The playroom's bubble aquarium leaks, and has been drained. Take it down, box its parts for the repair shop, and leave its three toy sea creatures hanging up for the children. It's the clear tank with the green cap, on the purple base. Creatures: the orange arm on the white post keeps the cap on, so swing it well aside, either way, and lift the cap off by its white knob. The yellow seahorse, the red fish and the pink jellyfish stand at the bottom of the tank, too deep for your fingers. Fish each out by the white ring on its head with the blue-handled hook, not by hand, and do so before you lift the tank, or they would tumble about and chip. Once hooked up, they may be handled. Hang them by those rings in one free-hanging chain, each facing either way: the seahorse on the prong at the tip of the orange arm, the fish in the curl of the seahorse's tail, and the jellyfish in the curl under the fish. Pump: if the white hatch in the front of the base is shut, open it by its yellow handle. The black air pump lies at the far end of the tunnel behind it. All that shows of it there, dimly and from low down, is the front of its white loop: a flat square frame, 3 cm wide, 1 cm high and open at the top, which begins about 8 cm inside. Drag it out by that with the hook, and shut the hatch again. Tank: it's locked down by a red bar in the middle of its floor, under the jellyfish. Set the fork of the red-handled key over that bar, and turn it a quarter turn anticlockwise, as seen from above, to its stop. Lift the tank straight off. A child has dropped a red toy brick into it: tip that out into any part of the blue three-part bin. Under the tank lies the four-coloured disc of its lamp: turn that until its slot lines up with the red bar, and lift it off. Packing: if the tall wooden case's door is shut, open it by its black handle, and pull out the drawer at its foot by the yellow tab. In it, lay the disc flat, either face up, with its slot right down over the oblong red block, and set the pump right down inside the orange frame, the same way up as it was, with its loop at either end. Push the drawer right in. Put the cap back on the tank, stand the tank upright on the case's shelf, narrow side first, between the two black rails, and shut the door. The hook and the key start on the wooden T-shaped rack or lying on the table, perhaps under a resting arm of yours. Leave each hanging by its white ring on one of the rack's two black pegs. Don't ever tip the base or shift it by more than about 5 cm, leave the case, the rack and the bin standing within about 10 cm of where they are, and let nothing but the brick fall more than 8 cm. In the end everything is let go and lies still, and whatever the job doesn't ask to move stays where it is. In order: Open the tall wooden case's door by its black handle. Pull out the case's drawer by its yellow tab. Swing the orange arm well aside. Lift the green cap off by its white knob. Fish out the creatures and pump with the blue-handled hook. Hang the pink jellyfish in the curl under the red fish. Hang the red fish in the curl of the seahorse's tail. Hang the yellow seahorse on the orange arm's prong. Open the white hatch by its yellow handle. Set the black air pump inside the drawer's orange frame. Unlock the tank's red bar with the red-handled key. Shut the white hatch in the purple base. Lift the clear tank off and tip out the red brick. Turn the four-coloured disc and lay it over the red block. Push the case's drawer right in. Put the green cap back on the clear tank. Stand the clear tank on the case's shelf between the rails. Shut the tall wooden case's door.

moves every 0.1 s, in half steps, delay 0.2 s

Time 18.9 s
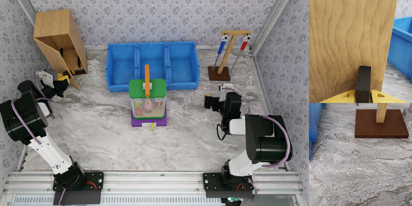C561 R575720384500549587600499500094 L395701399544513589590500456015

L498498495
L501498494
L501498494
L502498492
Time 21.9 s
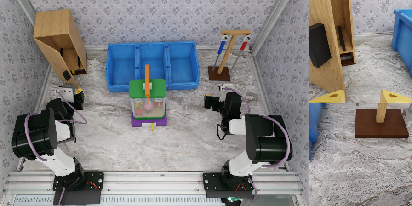C561 R575720384500549587600499500094 L409706384503517598600503496028

L489502588506462494488
L491512585501466494489
L498526586495470493492
L497528558492478493494
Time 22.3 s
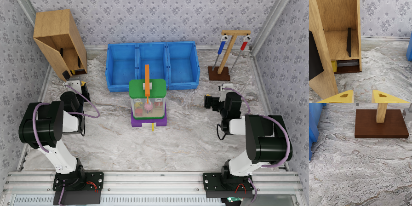C561 R575720384500549587600499500094 L411706395487516598599503513012

L496524560497484494495
L494514568501488494500
L500510564503494495500
L482506520503498495500
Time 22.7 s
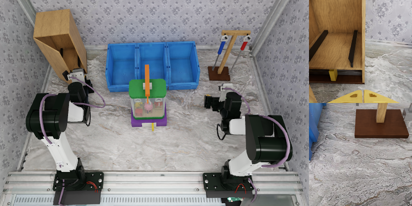C561 R575720384500549587600499500094 L410708405477517596597501523000

L463506477502500497500
L453506462504502497504
L442494452505498498500
L444472453512496500500
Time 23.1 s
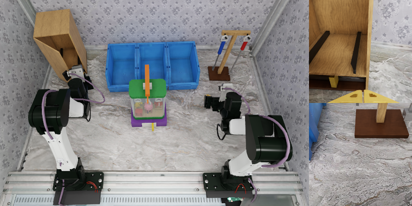C561 R575720384500549587600499500094 L406711408475519595597501525000

L460462466515496502500
L452464471515494502500
L445470471512492502500
L455472477512494502500
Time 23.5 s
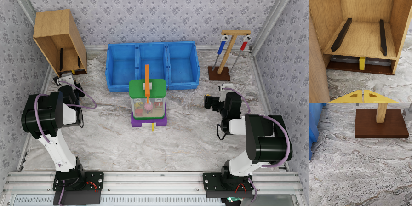C561 R575720384500549587600499500094 L396713399470522593595500531000

L447474480510494503500
L444476485507496504500
L432470487509496505500
L432468494508496507500
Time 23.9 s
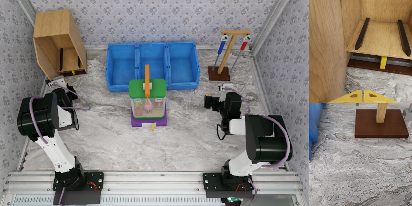C561 R575720384500549587600499500094 L387713395465522591593499536000

L447468505508500507500
L463466513508504507500
L471468516506504506500
L473474515506504506500
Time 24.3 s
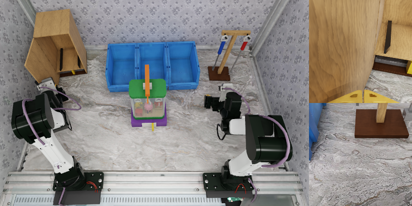C561 R575720384500549587600499500094 L376712392460521589591499542000

L476476514505502507500
L477476512506502506500
L479480513506502506500
L480482512504502505500
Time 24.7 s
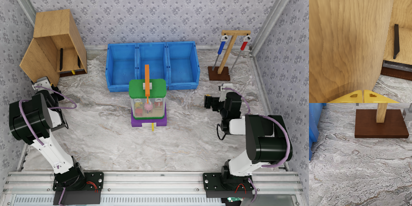C561 R575720384500549587600499500094 L372711392459521589591499542000

L481484513504502505500
L490486510504502505500
L496490507505500503500
L498490508505500503500
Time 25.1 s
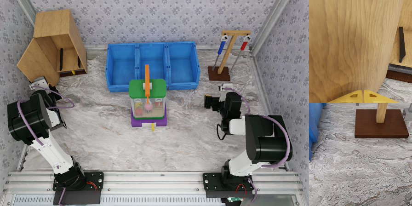C561 R575720384500549587600499500094 L369710392458520588590499543000

L498490508505500503500
L498490508505502503500
L500490509505502503500
L498490508505502503500
L498490508505500503500
L498490508505500503500
L498490508505500503500
L500490509505502503500
L500490509505502503500
L500490509505502503500
L498490508505502503500
L498490508505500503500
L526500503501500503500
L553512495496498500500
L547512494
L553520512492504498532
L545518530490508497532
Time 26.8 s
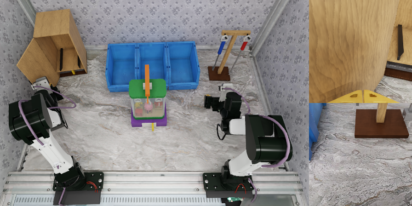C561 R575720384500549587600499500094 L373712392458522588590500543000

L552530546485514494519
L546530544485514494500
L546542549483518493500
L551560552477524492500
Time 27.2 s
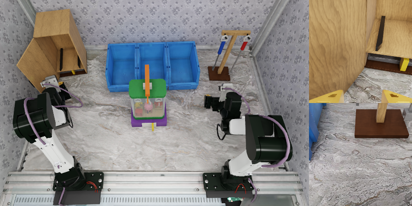C561 R575720384500549587600499500094 L380713396463525590593501538031

L561568562475530491500
L559564567477532492500
L550558562479530493500
L539554554481524496500
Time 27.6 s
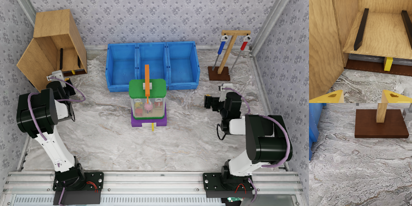C561 R575720384500549587600499500094 L386717405471532590595500530031

L535550545483522497500
L533544528485518498500
L530538524488516498500
L526532524489514499500
